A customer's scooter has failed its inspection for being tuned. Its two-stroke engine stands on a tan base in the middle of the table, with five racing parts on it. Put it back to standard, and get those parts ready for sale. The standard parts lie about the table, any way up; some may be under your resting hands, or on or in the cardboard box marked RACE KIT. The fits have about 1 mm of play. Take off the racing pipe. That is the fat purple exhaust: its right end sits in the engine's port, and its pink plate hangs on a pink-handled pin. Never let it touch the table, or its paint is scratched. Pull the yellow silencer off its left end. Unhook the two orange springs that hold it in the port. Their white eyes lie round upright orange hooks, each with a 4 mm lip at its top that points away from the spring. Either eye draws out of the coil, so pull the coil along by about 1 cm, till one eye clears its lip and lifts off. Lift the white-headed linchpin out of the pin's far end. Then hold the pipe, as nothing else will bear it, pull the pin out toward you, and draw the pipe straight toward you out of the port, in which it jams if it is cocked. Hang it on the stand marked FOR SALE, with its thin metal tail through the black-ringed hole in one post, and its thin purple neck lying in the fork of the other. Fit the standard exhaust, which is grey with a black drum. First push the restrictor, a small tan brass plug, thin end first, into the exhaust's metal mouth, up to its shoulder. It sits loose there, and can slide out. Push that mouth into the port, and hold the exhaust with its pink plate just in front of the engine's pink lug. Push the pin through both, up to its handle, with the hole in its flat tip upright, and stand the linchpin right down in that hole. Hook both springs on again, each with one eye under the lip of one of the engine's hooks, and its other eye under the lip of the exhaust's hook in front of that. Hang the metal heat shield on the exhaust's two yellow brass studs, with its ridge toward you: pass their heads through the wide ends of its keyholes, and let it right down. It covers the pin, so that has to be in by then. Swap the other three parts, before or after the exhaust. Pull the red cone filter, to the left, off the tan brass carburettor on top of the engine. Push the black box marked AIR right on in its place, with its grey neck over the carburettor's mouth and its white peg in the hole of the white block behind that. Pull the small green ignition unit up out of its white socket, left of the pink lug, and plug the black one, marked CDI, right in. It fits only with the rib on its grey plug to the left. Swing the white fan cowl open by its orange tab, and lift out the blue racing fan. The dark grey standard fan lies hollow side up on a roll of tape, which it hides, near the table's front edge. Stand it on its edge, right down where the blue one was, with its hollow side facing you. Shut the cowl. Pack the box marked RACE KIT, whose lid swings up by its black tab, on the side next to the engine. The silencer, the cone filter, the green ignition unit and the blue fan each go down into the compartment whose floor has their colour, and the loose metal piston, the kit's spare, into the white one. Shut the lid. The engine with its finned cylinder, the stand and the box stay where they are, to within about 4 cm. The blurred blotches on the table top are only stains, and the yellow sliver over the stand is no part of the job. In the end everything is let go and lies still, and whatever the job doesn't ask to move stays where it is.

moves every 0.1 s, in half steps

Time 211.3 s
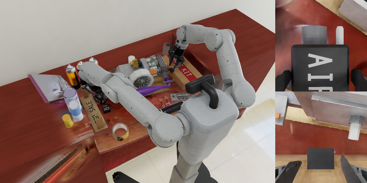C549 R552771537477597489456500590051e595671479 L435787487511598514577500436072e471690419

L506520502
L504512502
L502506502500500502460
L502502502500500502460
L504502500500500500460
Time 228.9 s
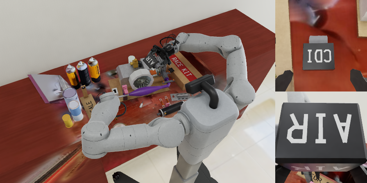C549 R510720490425508434437462568066e618690487 L446785459483587547594500534070e453692356

R483514509506498494490
R479516511510496495490
R477516511510494493490
R477516511510496493490
R477516513512496493490
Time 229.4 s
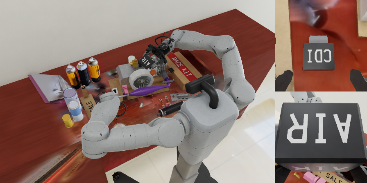C549 R504724493428519433432460562066e608690488 L446785459483587547594500534070e453692356

R488512507506496494490
R485510509512498495490
R481512513523498491490
R479508511524498494490
R481504515526498494490
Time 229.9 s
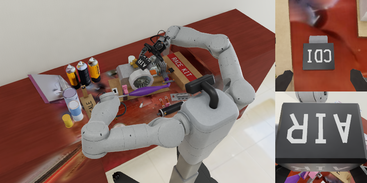C549 R500726496432534435428455553066e601687487 L446785459483587547594500534070e453692356

R481510517531498490490
R485502511522500495490
R485504511522500495490
R485512517531498490490
R485504509522498493490
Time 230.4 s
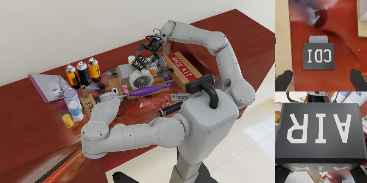C549 R496729499435551444424450541066e596682484 L446785459483587547594500534070e453692356

R485500511522500495490
R483512517531498492490
R486504507522496493490
R485504511522498493490
R485510519531500492490
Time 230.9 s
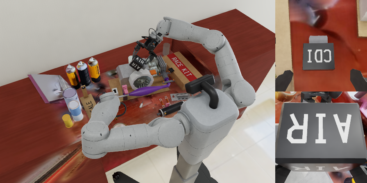C549 R491730502439567458421446527066e591676480 L446785459483587547594500534070e453692356

R485502509520500495490
R487504509520500493490
R483512517529498490490
R486504507522498493490
R487504513522500495490
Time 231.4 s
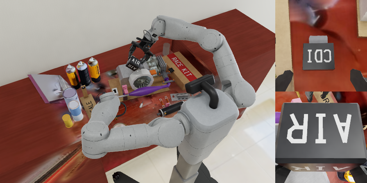C549 R486731505443578472418445515066e585670476 L446785459483587547594500534070e453692356

R487508521531500492490e485484483
R487506509522498493490
R484502505520498495490
R481506515529498492490
R486504507520498493490
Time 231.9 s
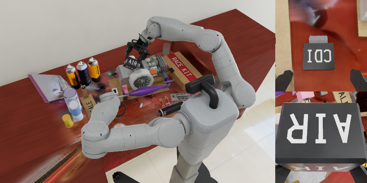C549 R482732508448585489415448502066e581666471 L446785459483587547594500534070e453692356

R487506511522500493490
R485508521531500490490
R486506507522498493490
R487506511522498493490
R489508521531500490490
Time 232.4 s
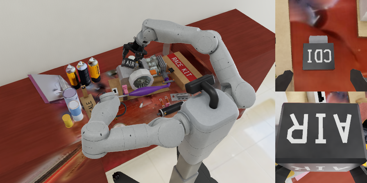C549 R478734512454588510411455489066e576663466 L446785459483587547594500534070e453692356

R485504509522498493490
R487504511522498493490
R487506523531500492490
R487506509520500493490
R489506511522500493490
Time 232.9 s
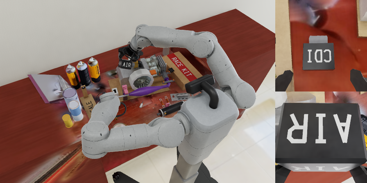C549 R474735515459587528409463479066e569662459 L446785459483587547594500534070e453692356

R485504523531500492490
R487506509520498493490
R489506513522500493490
R487504523533500492490e481514491
R486506507522498493490e488514501
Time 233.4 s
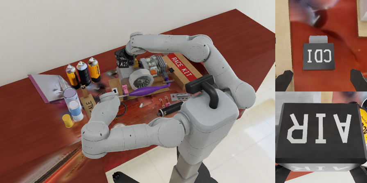C549 R469735519463579548408475471066e563664454 L446785459483587547594500534070e453692356

R486512505516498493490
R483510517527500492490
R487510511522500493490
R495516514516502493490
R497516522518504493490e489528513
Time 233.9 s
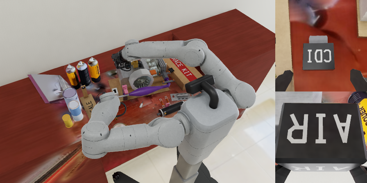C549 R466737522468571563407487467066e558668451 L446785459483587547594500534070e453692356

R495522516518502493490e489532517
R492526507512502497490
R498514508508502499490
R501514508506502498490
R505512514506504496490e501522518
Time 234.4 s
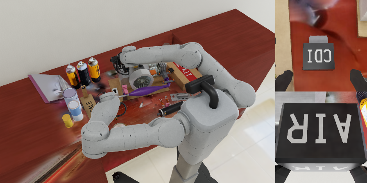C549 R465740524470565570406493467066e556673453 L446785459483587547594500534070e453692356

R503518510506504496490e501526522
R500522506
R502516506502502498490
R503510510504502498490
R503510508506502498490
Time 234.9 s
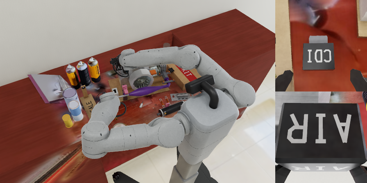C549 R464743525472563572405495468066e555677455 L446785459483587547594500534070e453692356

R503512508504504498490e501524516
R502512506504502496490e503526520
R502516504
R504510506500502500490
R503506508
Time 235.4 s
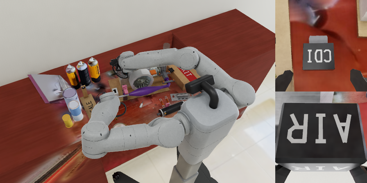C549 R464745526474562574405497469066e555681458 L446785459483587547594500534070e453692356

R503506508504504498490
R503508508
R504510504e503518512
R505506508e505516516
R504512504500502500490
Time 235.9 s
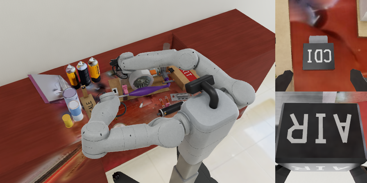C549 R464746527475560576405498470066e554684459 L446785459483587547594500534070e453692356

R502510504
R502508504502502498490
R504508506
R504508506504502498490
R504506506
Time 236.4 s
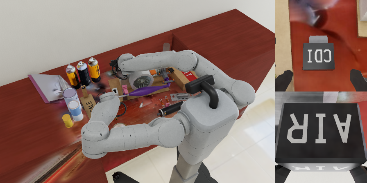C549 R464747528476559577404499471066e554685459 L446785459483587547594500534070e453692356

R504504502e503510508
R504502504e505508510
R504506502
R504504502
R504502502
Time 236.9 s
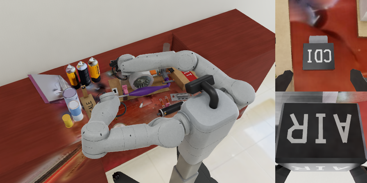C549 R464748528476558578404499471066e554686459 L446785459483587547594500534070e453692356

R504502504
R504502504
R504502502
R504502502
R504502502
R504500504
R502500504
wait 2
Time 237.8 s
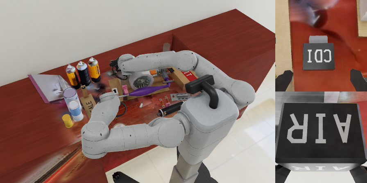C549 R464747528476558578404499471066e554686459 L446785459483587547594500534070e453692356

hold
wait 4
R504500500
R506500500
R506498502
R506494504
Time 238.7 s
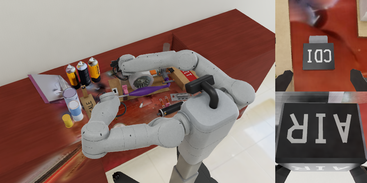C549 R466748528477559577404500471066e554686460 L446785459483587547594500534070e453692356

R506496502
R504496502
R504496502
R504494502
R504494502e511502513
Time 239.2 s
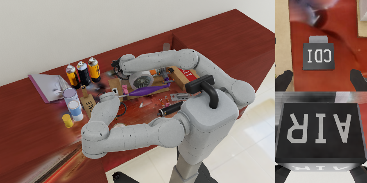C549 R467748529477558578404500471066e556685461 L446785459483587547594500534070e453692356

R504496502e511502515
R506504500
R506504500
R506500502
R506498502
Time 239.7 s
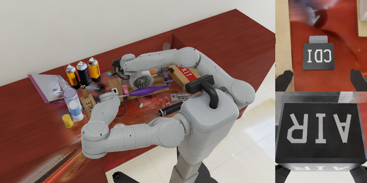C549 R468748529477559578404500471066e557685463 L446785459483587547594500534070e453692356

R506498502
R508498502
R508500502
R508500502
R506500502
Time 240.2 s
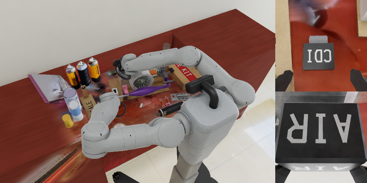C549 R469748529477558578404500471066e558684464 L446785459483587547594500534070e453692356

R506500502
R506498502
R508500502
R506500502
R504498502
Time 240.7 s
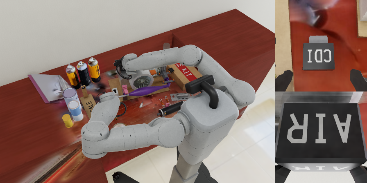C549 R471748530477559578404500471066e560683465 L446785459483587547594500534070e453692356

R506498502e509502511
R506500502e509502511
R506502502
R504500500
R506500502
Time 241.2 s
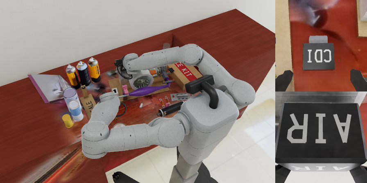C549 R472748530476558578404500471066e561683466 L446785459483587547594500534070e453692356

R506500502
R508500502
R510500505
R510500505
R508500504
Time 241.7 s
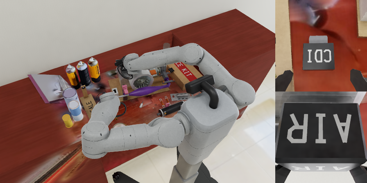C549 R472748530475558577405499470066e562683466 L446785459483587547594500534070e453692356

R508500504
R508500504
R508500504
R510500505
R508500504
R508500504
R504500502500502500514
R498500500500500500511
R498500500500500500509
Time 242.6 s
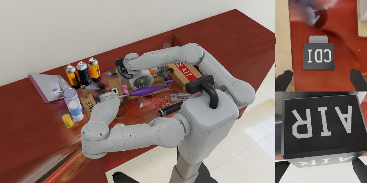C549 R472747530476558578404499471077e562682466 L446785459483587547594500534070e453692356

hold
R506482468
R516460439
R511448449
R506454474
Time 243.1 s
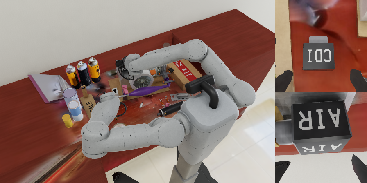C549 R474741522476558577404499470077e564676465 L446785459483587547594500534070e453692356

R504458492500500500477
R502454496500500500477
R500470500500500502488
R500488500
hold
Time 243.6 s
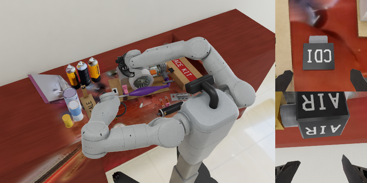C549 R474735521476558577405499470054e566672465 L446785459483587547594500534070e453692356

hold
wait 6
R506504498496502502500e504496502
R525516492484504505500e523486511
R549526483469506510500e553472523
R568528468457508517500e578462529
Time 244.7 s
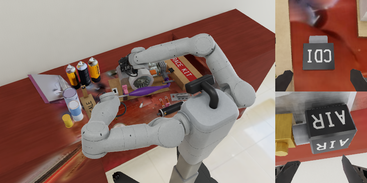C549 R481739518474569567404488475054e574669468 L446785459483587547594500534070e453692356

R579526451451512521500e596456528
R582518435450514523500e603460522
R577510425452514523500e605466517
R567502424457512521500e598474510
R552498435467510518500e578482503
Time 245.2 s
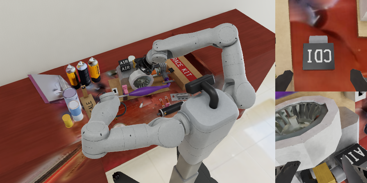C549 R499742500463586537408461498054e597660473 L446785459483587547594500534070e453692356

R533498460481508511500e548490501
R515502483494502504500e518496499
R504502496
hold
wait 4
R502506496494504502500e504504504
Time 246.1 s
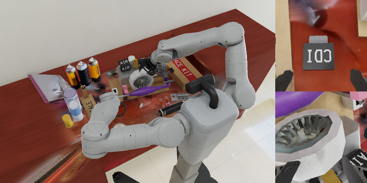C549 R502742496461586533409458502054e603659473 L446785459483587547594500534070e453692356

R507518488481510511500e519514513
R513534479467520520500e543528525
R528548474454532527500e560542532
R536552472446542531500e576552533
R546554477442550530500e586562529
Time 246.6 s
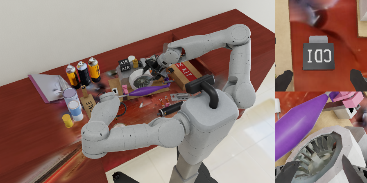C549 R507750490446583513427446543054e617668478 L446785459483587547594500534070e453692356

R551554481444554529500e589568522
R561556486447558521500e587568511
R565556488451556515500e580564503
R563552490459548509500e570554494
R555544489470536504500e553542493
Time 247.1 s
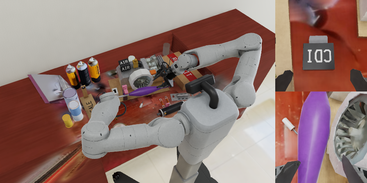C549 R521762488437578508468465588054e636683480 L446785459483587547594500534070e453692356

R535528490482520501500e530526494
R514514493494508500500e510512499
R502506496
R500504496
hold
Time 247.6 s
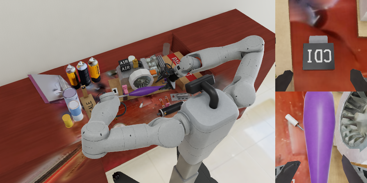C549 R524764488438578508474469592054e640685480 L446785459483587547594500534070e453692356

hold
hold
hold
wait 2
L498510506500500500486
L495520512500500500486
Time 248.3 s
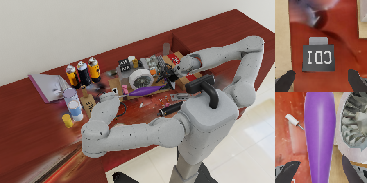C549 R524765487438578508474470592054e640686480 L446785459483586547594500534065e453692357

L496520508500500500492
L498520506
L495524510
L498520508
L498520506
